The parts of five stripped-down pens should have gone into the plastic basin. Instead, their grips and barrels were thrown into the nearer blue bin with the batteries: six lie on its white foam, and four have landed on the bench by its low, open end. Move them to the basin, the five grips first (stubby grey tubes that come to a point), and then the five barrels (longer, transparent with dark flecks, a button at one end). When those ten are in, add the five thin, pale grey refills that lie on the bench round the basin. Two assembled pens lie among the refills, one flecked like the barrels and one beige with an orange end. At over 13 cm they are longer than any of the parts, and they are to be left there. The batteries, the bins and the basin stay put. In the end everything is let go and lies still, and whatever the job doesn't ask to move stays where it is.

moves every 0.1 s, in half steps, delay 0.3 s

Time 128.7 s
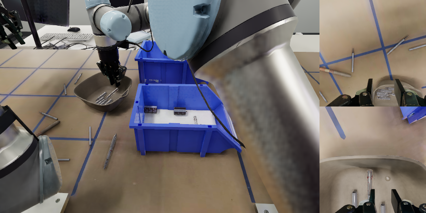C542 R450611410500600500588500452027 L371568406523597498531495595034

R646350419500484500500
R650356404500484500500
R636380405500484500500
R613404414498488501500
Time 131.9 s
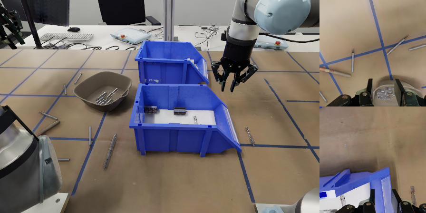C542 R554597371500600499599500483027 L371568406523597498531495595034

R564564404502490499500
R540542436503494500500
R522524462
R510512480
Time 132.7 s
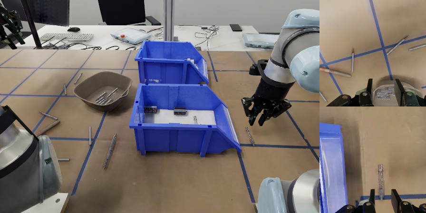C542 R572612349500600500600500491027 L371568406523597498531495595034

hold
hold
hold
R500508503499498498500
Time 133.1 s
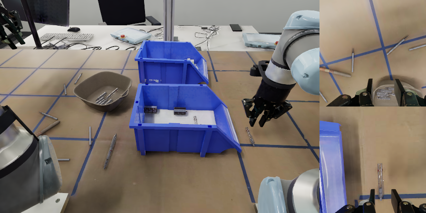C542 R573613348500600501600500491027 L371568406523597498531495595034

R500520500499496498500
R500530500499494498500
R502536499500492500500
R500540497498492501500
R500542497498494501500
R500542497
R500544497500496500500
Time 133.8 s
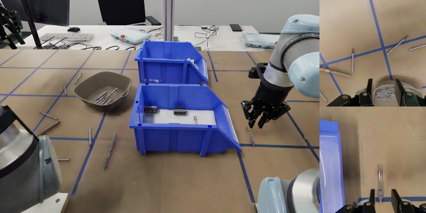C542 R573615349500600500600500493027 L371568406523597498531495595034

R500544497
R500544497
R500544497
R500544497
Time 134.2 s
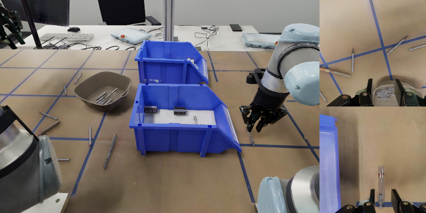C542 R573620349500600500600500496027 L371568406523597498531495595034

R500534497
R500524497
R500514497
R499508498
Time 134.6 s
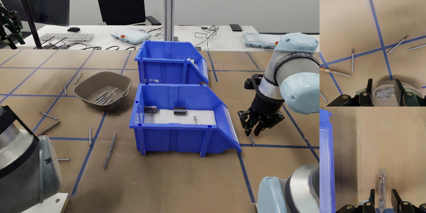C542 R573625349500600501600500496027 L371568406523597498531495595034

R500504500498500501473
R500500500498500501473
R500498500500500500473
hold
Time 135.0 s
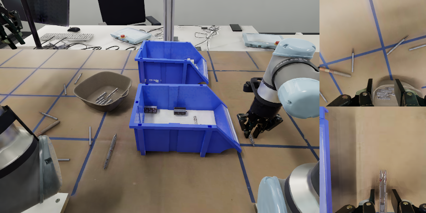C542 R573628348500600500600500496027 L371568406523597498531495595034

R501496502500500500483
R501496502500500500492
R501496502500500500492
R500498500500500500492
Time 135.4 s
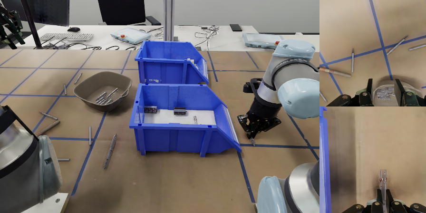C542 R573628348500600500600500496008 L371568406523597498531495595034

hold
hold
hold
hold
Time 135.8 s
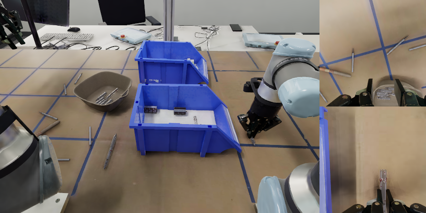C542 R573627348500600500600500496008 L371568406523597498531495595034

R500490500
R500478500
R500466500
R500456500
R500452500
R500450500
R500450500
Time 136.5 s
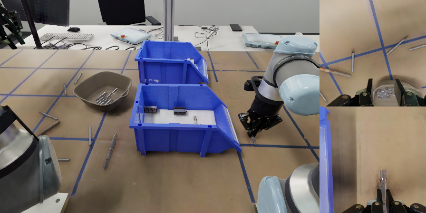C542 R573625348500600500600500496008 L371568406523597498531495595034

R500450500
R500458500
R500470500
R500482500
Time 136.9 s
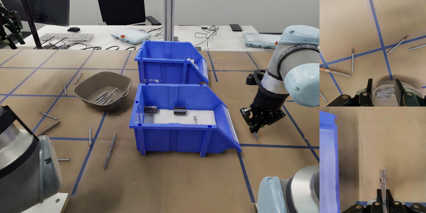C542 R573619348500600500600500496008 L371568406523597498531495595034

R501490502
R500494503
R500498503
hold
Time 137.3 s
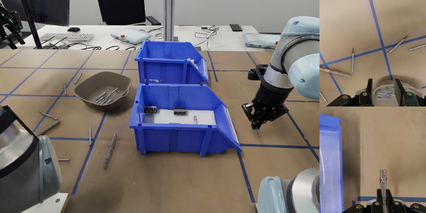C542 R573615348500600500600500496008 L371568406523597498531495595034

hold
hold
hold
R498498504
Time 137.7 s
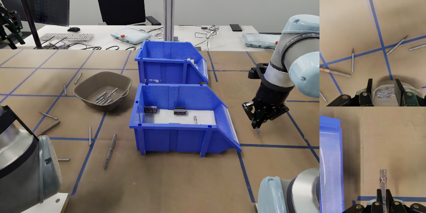C542 R573615348500600500600500496008 L371568406523597498531495595034

R492488520
R482472543500504500492
R469454569500506500492
R450434598500510500492
R430414622500512500492
R404396641500514500492
R378378652500516500492
